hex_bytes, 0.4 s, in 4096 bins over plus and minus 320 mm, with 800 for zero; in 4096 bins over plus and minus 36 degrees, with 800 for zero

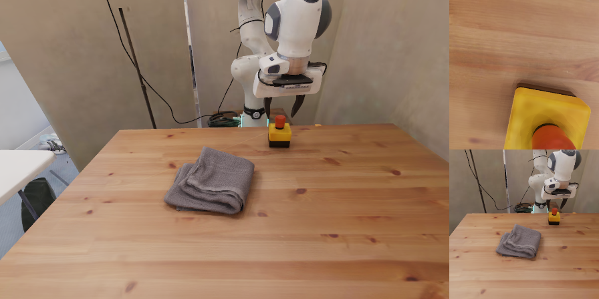R 181 307 637, -1 98 17, -100 0 -9, 79. Camera 587, -2 57 82, 100 4 0

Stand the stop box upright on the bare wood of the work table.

7C87FE6D1800800800016
